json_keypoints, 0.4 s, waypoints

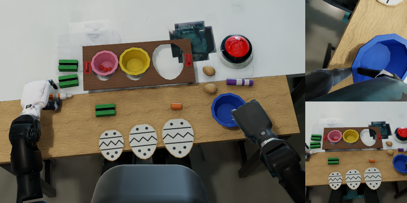R 410 -255 66, 20 15 -97, 80 54 25, 6, tips -29 109 168, -34 137 179, -33 98 111, -53 109 113, -68 107 107. L 512 312 25, 3 -26 -97, 100 5 2, 42, tips -26 124 119, -20 194 119, -5 129 78, 15 132 75, 29 136 74. Camera 20 3 1215, 37 0 -93, 0 -100 0
{"right": {"points": [386.8, -272.3, 182.7, 400.1, -261.7, 63.2, 420.7, -247.8, 69.5], "thumb": [-29.5, 109.3, 167.6], "index": [-34.2, 137.2, 179.4], "middle": [-32.9, 97.9, 111.4], "ring": [-52.6, 109.3, 112.9], "little": [-67.7, 107.3, 106.9]}, "left": {"points": [508.3, 342.8, 141.0, 542.4, 313.2, 25.6, 480.9, 310.4, 24.6], "thumb": [-26.5, 124.4, 119.3], "index": [-19.9, 193.9, 118.6], "middle": [-4.9, 128.5, 77.8], "ring": [14.7, 131.9, 74.8], "little": [28.8, 135.5, 73.7]}}

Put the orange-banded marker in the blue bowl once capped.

{"right": {"points": [437.6, -223.0, 278.4, 451.9, -215.4, 159.1, 468.1, -204.5, 163.4]}, "left": {"points": [508.5, 336.5, 127.3, 543.0, 307.6, 11.5, 478.4, 305.1, 10.9], "thumb": [-26.4, 124.7, 119.2], "index": [-19.9, 193.3, 118.7]}}
